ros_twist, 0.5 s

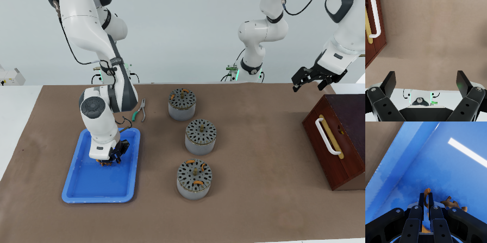R 606 -301 29, -1 0 -100, 57 -82 -1, 9. L 518 393 330, -14 0 -99, 4 -100 0, 88. Camera 1037 -77 865, -59 5 -80, 5 100 3

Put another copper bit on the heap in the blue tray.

right_twist: {linear: {x: 0.001, y: 0.001, z: 0.000}, angular: {x: 0.00, y: 0.00, z: 0.00}}
right_gripper: {position: 0.000}
left_twist: {linear: {x: 0.000, y: 0.000, z: 0.000}, angular: {x: 0.00, y: 0.00, z: 0.00}}
left_gripper: {position: 0.088}
